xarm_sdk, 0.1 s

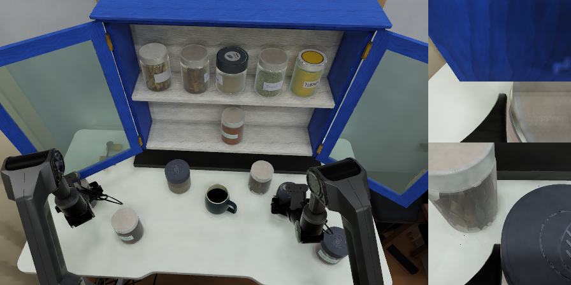R 381 -235 69, 76 1 -65, 1 -100 0, 85. L 376 476 76, 64 43 -63, 56 -83 0, 80. Camera -90 4 965, 62 2 -79, 4 -100 0
right.set_servo_cartesian([381.4, -234.8, 68.9, 180.0, -49.7, 0.8])
right.set_gripper_position(725)
left.set_servo_cartesian([375.5, 476.3, 75.7, 179.8, -50.6, 34.2])
left.set_gripper_position(680)

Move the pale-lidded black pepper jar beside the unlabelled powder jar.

right.set_servo_cartesian([381.2, -235.8, 65.0, 179.8, -49.6, 0.6])
right.set_gripper_position(630)
left.set_servo_cartesian([373.7, 474.7, 71.8, 179.5, -49.9, 34.5])
left.set_gripper_position(459)
